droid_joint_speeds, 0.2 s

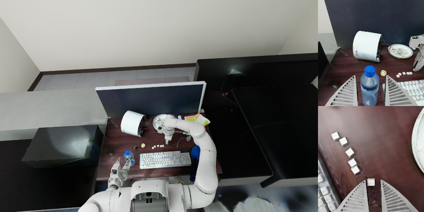R joints 12 -21 -114 -67 54 -53 35, 549 -126 30, 2 4 -100, 94 -34 1, 28. L joints 152 20 -6 -171 -16 28 15, 311 203 256, 86 -8 -50, -9 -100 0, 61. Camera -127 -43 1339, 65 -2 -76, -5 -100 -3

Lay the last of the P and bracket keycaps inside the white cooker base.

[-0.04, 0.03, 0.00, 0.06, -0.01, 0.03, 0.00, 0.77, 0.00, 0.00, 0.00, 0.00, 0.00, 0.00, 0.00, 0.48]
